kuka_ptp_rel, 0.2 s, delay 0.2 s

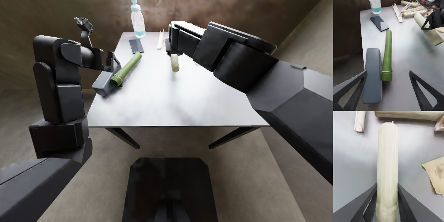R joints -74 -4 72 -33 -68 -32 59, 807 -20 50, 45 2 -89, 5 -100 0, 38. L joints 27 -23 2 110 33 -4 -88, 603 272 138, 72 -19 -67, -25 -97 0, 99. Torso joints 140. Base. Camera 218 24 396, 50 0 -86, 0 -100 0

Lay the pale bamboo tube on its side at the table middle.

R: PTP_REL {A1 0.09, A2 0.00, A3 -0.01, A4 0.00, A5 0.00, A6 -0.16, A7 -0.02}
R: GRIP(0.0)
L: GRIP(99.1)
